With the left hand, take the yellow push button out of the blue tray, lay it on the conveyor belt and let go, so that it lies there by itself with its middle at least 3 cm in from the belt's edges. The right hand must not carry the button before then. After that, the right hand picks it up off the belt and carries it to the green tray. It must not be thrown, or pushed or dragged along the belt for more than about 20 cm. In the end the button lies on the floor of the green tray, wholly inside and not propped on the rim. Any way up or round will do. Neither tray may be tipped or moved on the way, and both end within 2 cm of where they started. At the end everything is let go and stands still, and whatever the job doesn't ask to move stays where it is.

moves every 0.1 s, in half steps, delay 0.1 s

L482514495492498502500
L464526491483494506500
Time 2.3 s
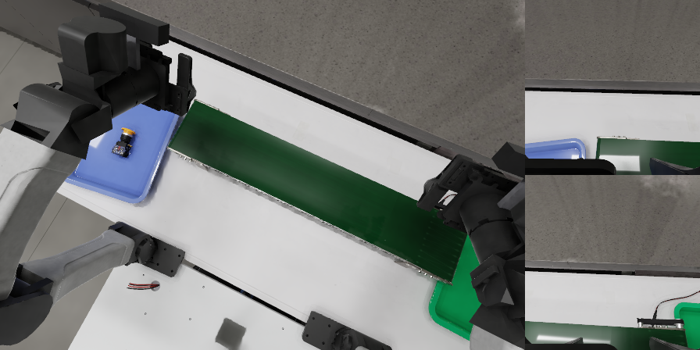C577 R579622276527567569592502461074 L454622329531563571592500460074

L430554483475492508500
L402578472468492511500
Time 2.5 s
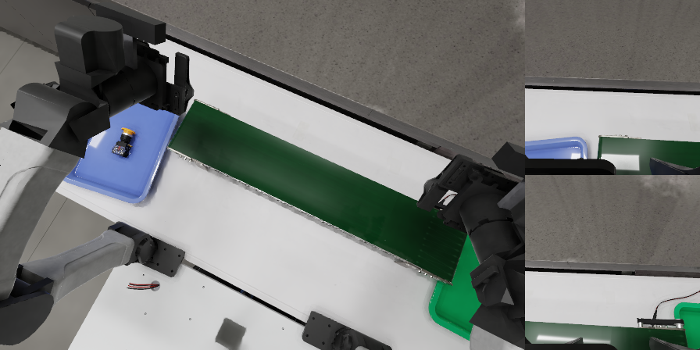C577 R579622276527567569592502461074 L450623329528565571593500463074

L384602463464494513500
L380618449460498513500
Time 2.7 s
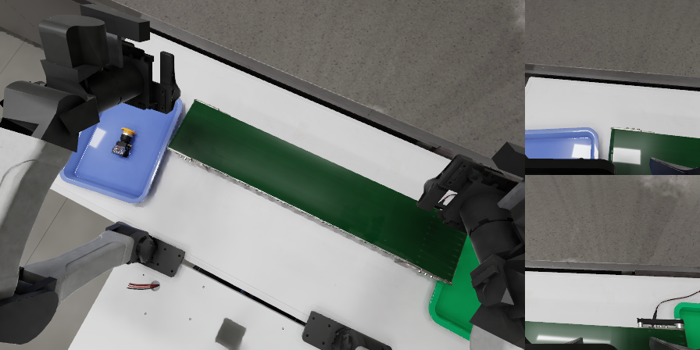C577 R579622276527567569592502461074 L440629329522570568595500469074

L383614443462502509500
L385608447464504509500
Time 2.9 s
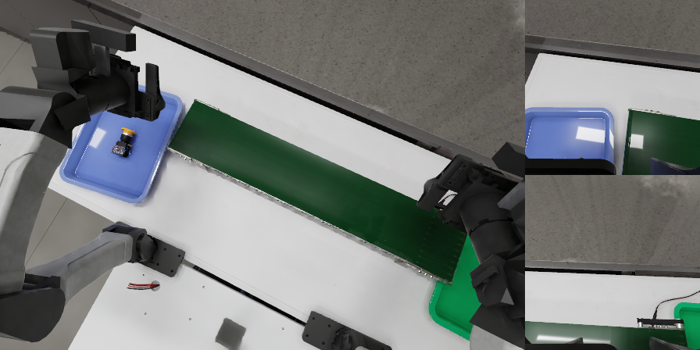C577 R579622276527567569592502461074 L429638326517577561596500473074

L391604449466504508500
L393604454466506508500
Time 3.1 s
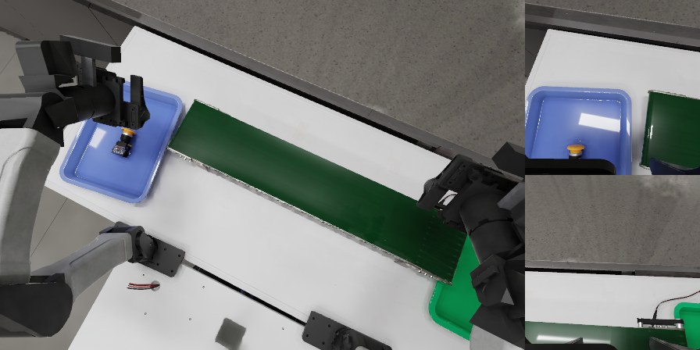C577 R579622276527567569592502461074 L419644323514581557597501476074

L404602458465506506500
L415594459465506506500
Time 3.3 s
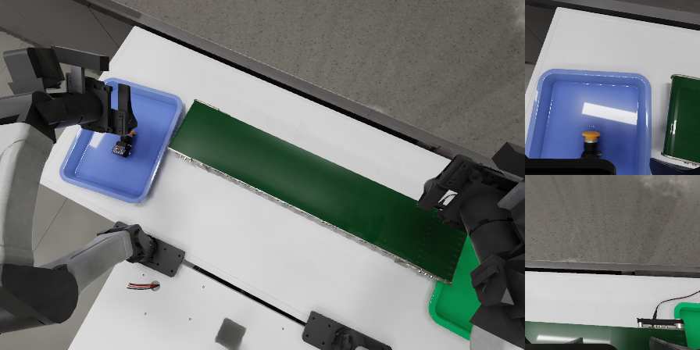C577 R579622276527567569592502461074 L409652321510586550598501478074

L440572464465504506500
L456558468465502506500
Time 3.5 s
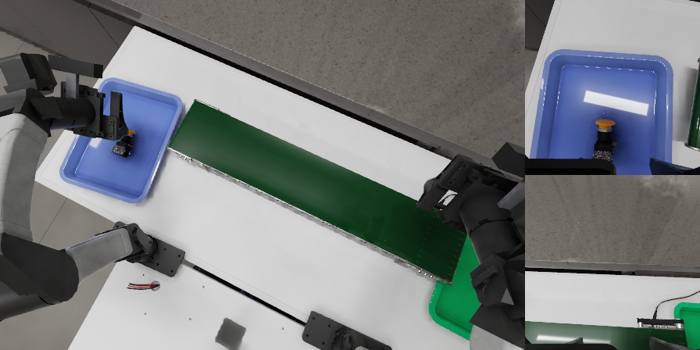C577 R579622276527567569592502461074 L403657319509589544598501479074

L476538474473502504500
L483520479484502503500
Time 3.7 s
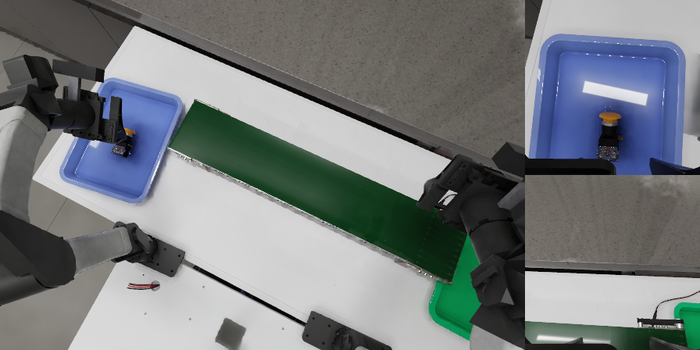C577 R579622276527567569592502461074 L401661318509593537598499478074

L489506486491502504500
L491504486493502503500
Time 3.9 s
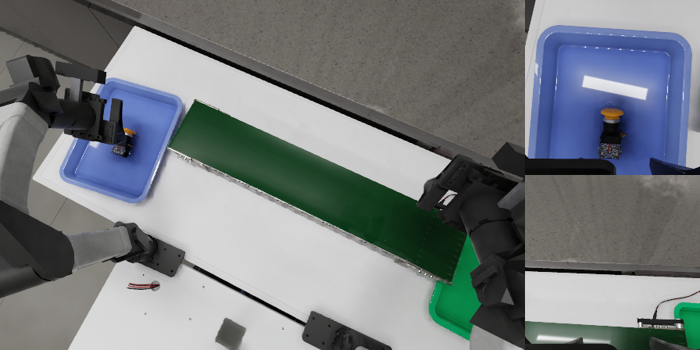C577 R579622276527567569592502461074 L401662318508593536597500477074

L494504487495500503500
L494504487494500501500
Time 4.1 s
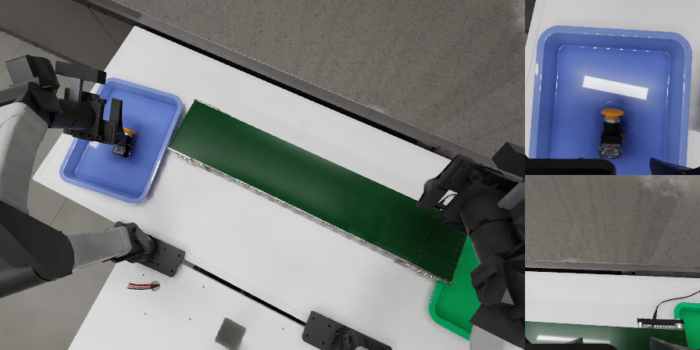C577 R579622276527567569592502461074 L401661318509593536597500477074

L495504489
L496504491
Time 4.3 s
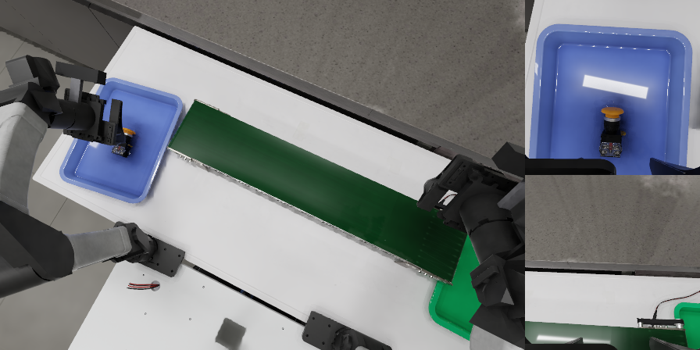C577 R579622276527567569592502461074 L400662317508593535597500477074

L498502496
hold
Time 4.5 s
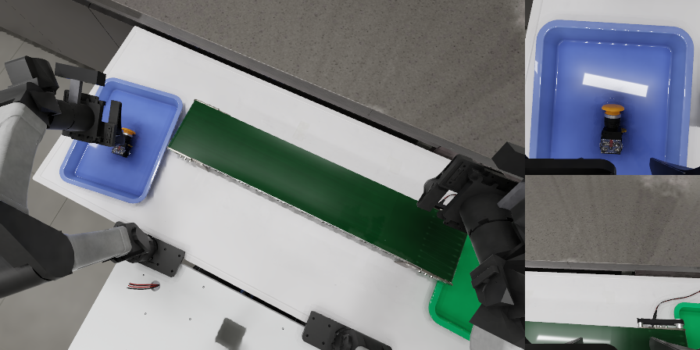C577 R579622276527567569592502461074 L400662316508594534597500477074

hold
hold
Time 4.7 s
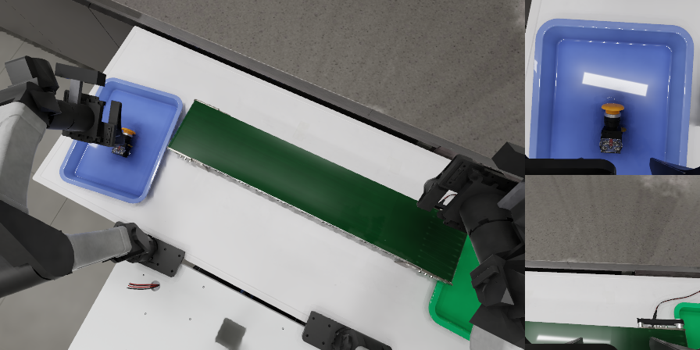C577 R579622276527567569592502461074 L400662316508594534597500477074

hold
hold
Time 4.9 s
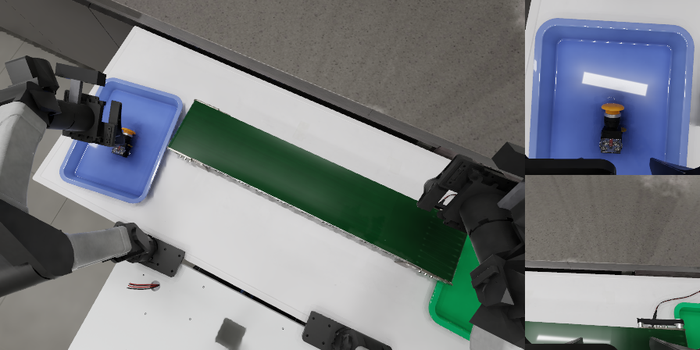C577 R579622276527567569592502461074 L400662316508594533597500477074

hold
L497518499
L495536498500504500500
L492566497
L492592493500508500500
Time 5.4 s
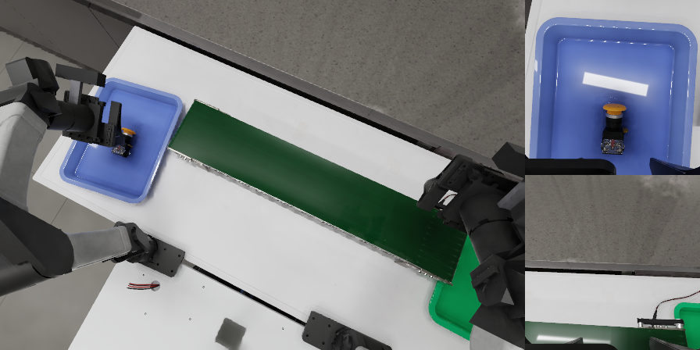C577 R579622276527567569592502461074 L399665316508594533597500477074

L494592496501508502500
L495576507505508502500
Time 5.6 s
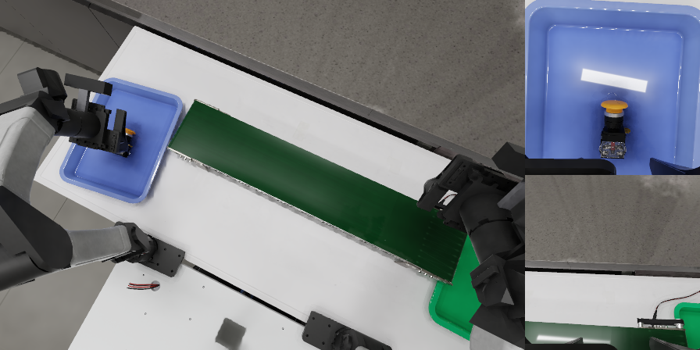C577 R579622276527567569592502461074 L399674313509595529597498475074

L495552518510506502500
L494540521512504501500
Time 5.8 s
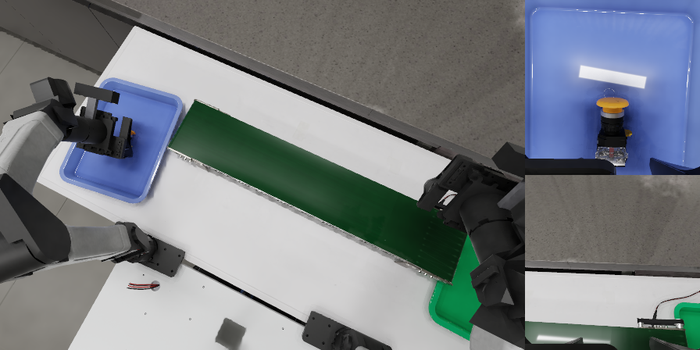C577 R579622276527567569592502461074 L398678313509595529597499474074

L498532514510502502500
L502528508506502499500
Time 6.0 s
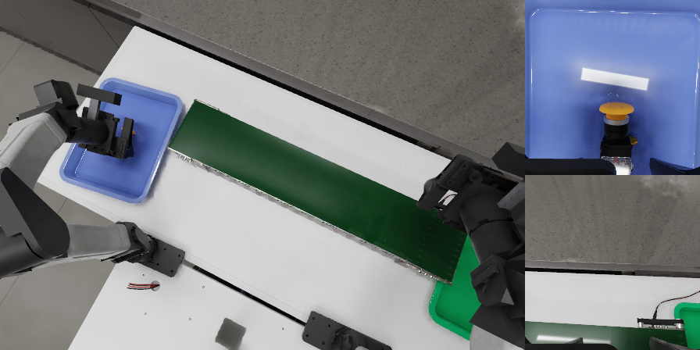C577 R579622276527567569592502461074 L398680315508595531596500474074

L504520505
L504514505
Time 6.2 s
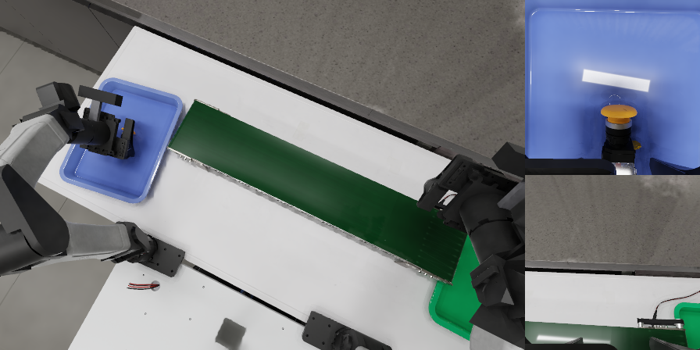C577 R579622276527567569592502461074 L397682315508595532596501474074

L505510502
L506510499
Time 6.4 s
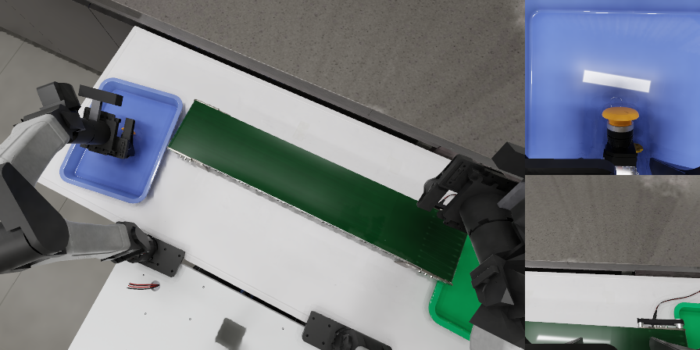C577 R579622276527567569592502461074 L397682316508594532596501474074

L507508497
L507510497
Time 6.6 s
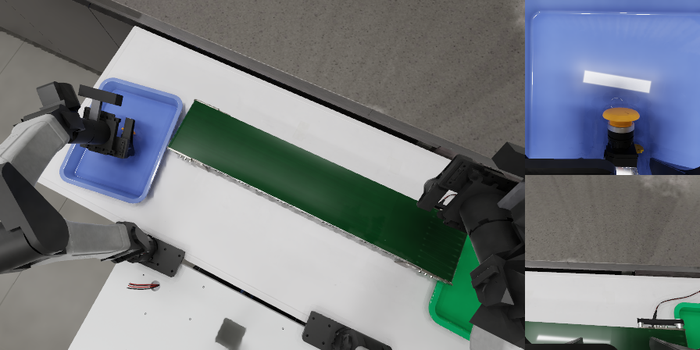C577 R579622276527567569592502461074 L397682316508594532596501473074

L507508497501500497460
L506504499502500499460
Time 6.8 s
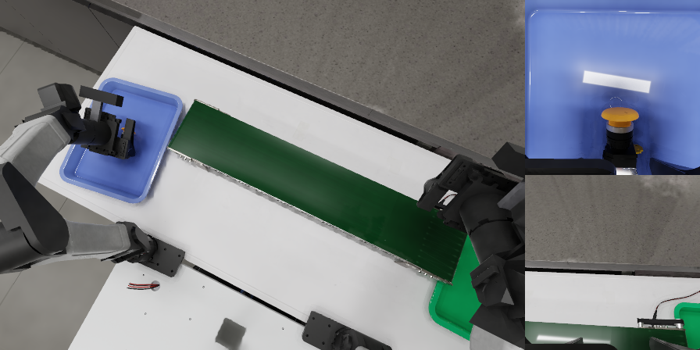C577 R579622276527567569592502461074 L398683315509594532596500473060

L503502501502500499460
L503498501502500499462
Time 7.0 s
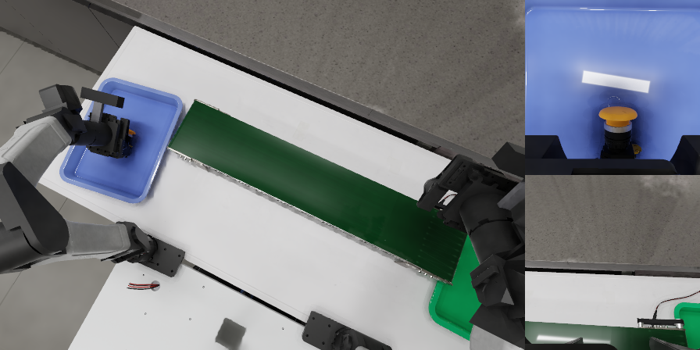C577 R579622276527567569592502461074 L398683315509594532596500473034

L503498501502500499467
L503498501502500499467
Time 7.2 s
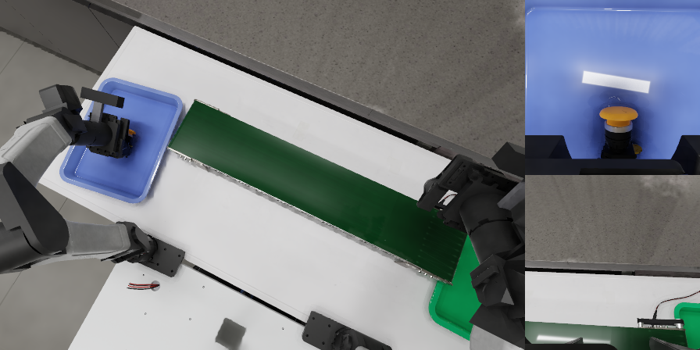C577 R579622276527567569592502461074 L398683315509594532596500473034

L503498501502500499467
L503476501
L501452502
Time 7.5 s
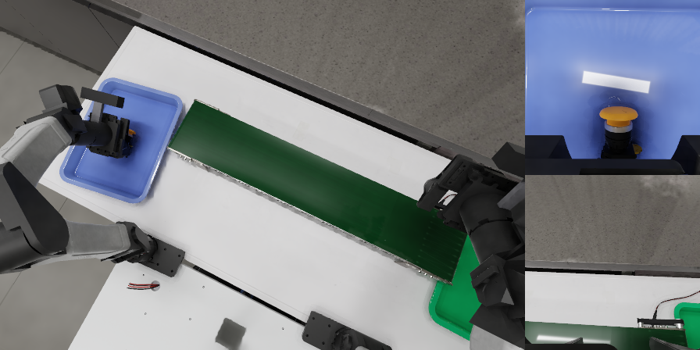C577 R579622276527567569592502461074 L398683315509594533596500473034

L499406503
L495364504
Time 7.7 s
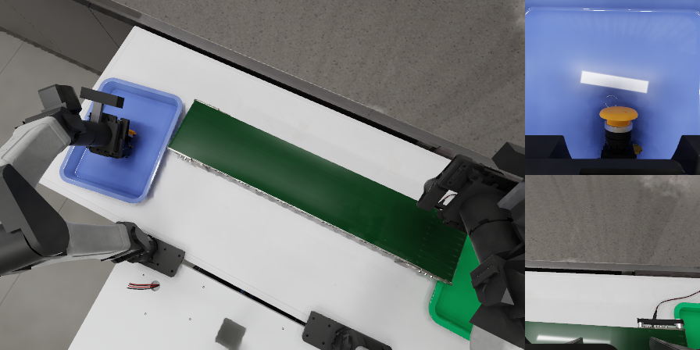C577 R579622276527567569592502461074 L398680315510594532596499473034

L513340500
L536340483
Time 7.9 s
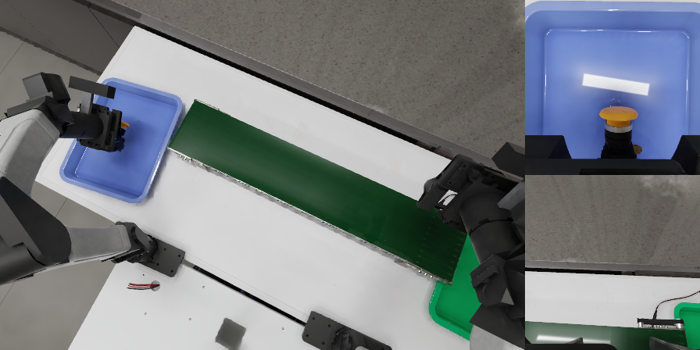C577 R579622276527567569592502461074 L397666319508592537596502473034

L587396455490498498490
L629448440485498496490
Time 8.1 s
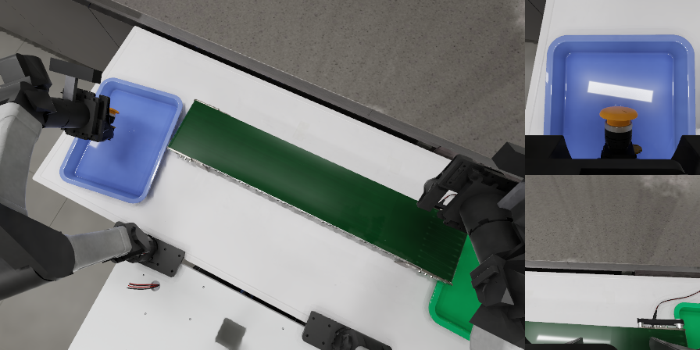C577 R579622276527567569592502461074 L401655319509591541596504471034

L636494432481494498490
L614516438482488500490
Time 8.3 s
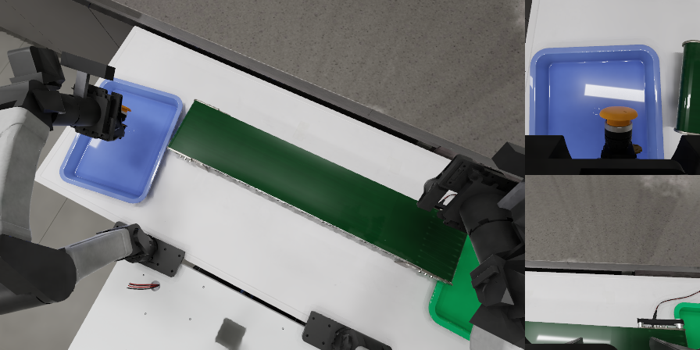C577 R579622276527567569592502461074 L416653315514592537594500466034

L574518455488482503490
L549512472494482505490
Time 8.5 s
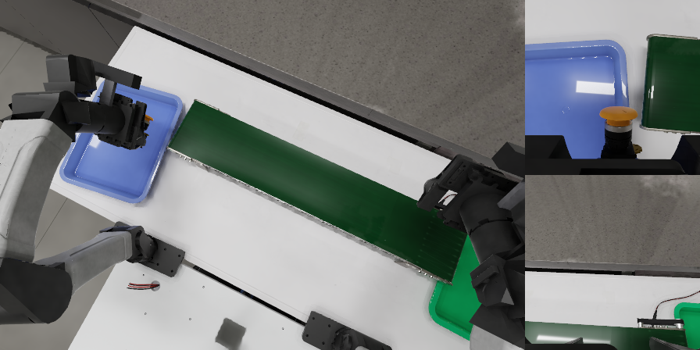C577 R579622276527567569592502461074 L425656310514593533594497466034

L521500488499482507490
L502494499503484505490
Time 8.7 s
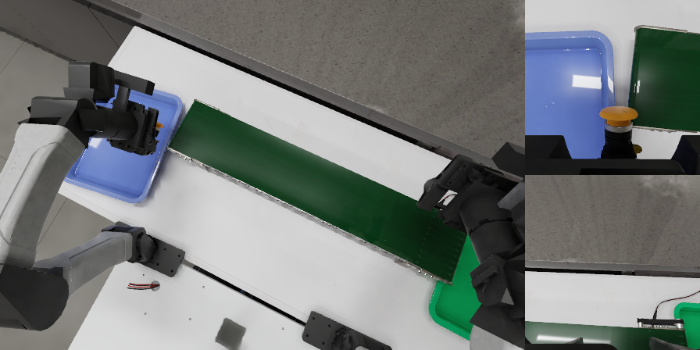C577 R579622276527567569592502461074 L428657308513594531595497468034

L493492503503488507490
L491492504503492507490
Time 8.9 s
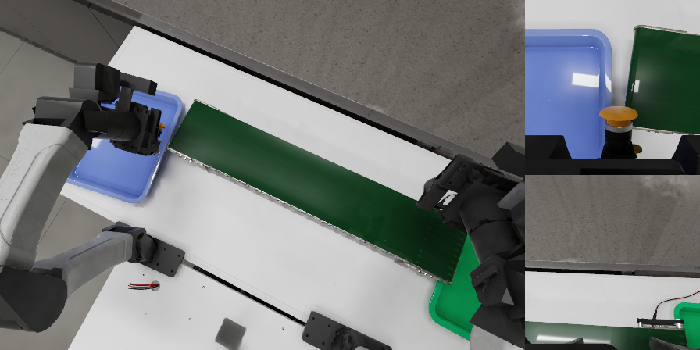C577 R579622276527567569592502461074 L428657309512594531596497471034

L492492502503494507490
L492492502504496505490
